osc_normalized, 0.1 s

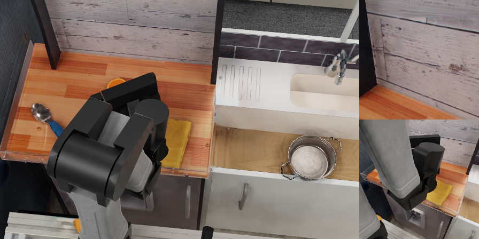R 329 29 126, 84 50 -19, 51 -86 -1, 74. Camera -203 -152 1128, 44 5 -90, 11 -99 0

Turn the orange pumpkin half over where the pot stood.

[-0.001, 0.018, -0.060, 0.011, 0.029, 0.007, -1.00]
